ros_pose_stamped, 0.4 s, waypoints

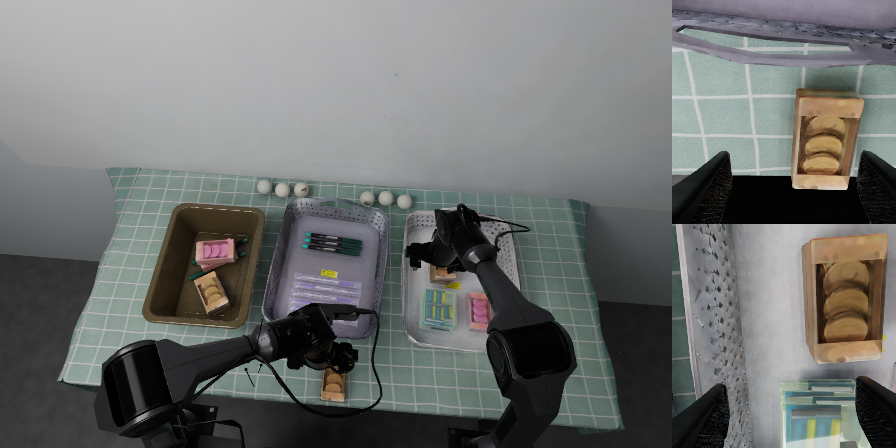R 370 -202 103, 5 1 -100, -1 -100 -1, 70. L 145 30 89, 0 -2 -100, 2 -100 2, 71. Camera -30 0 980, 49 2 -87, 8 -100 2
right_pose: {position: {x: 0.3696, y: -0.2018, z: 0.1028}, orientation: {x: -1.000, y: 0.006, z: -0.026, w: 0.007}}
right_gripper: {position: 0.0705}
left_pose: {position: {x: 0.1451, y: 0.0296, z: 0.0886}, orientation: {x: 1.000, y: 0.012, z: 0.002, w: 0.009}}
left_gripper: {position: 0.0710}

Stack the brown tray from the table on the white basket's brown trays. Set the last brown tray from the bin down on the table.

right_pose: {position: {x: 0.2236, y: -0.0915, z: 0.1080}, orientation: {x: -0.998, y: 0.054, z: -0.026, w: -0.008}}
right_gripper: {position: 0.0718}
left_pose: {position: {x: 0.2227, y: 0.1790, z: 0.1249}, orientation: {x: 0.989, y: 0.147, z: 0.002, w: -0.001}}
left_gripper: {position: 0.0719}
